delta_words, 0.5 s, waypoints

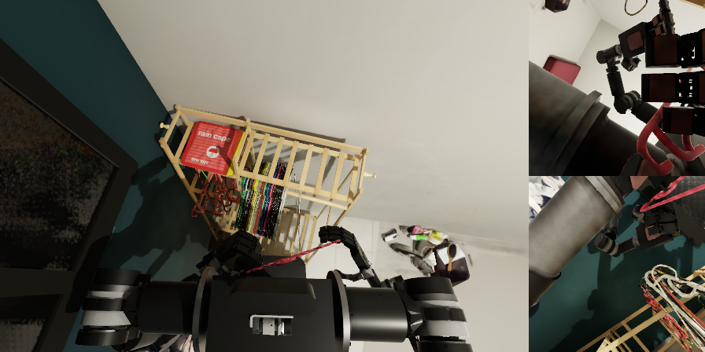R 281 1214 75, -69 -67 -28, -53 22 82, 109, tips -34 86 166, 45 202 220, 41 229 196, 40 248 165. L -68 1128 49, 36 -59 -72, -86 8 -50, 30, tips -22 -99 156, -24 -148 162, -40 -146 121, -39 -163 94. Camera 1368, -1 93 38, 100 1 0

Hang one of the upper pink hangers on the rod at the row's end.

R right 16 up 30 near 9 tipaway 1 ccw 16 close 1t500501499i501500500m501500500r501500500 L right 3 up 31 away 29 tipnear 3 cw 17 tipleft 8 close 1t500500500i499500501m500499500r500499500
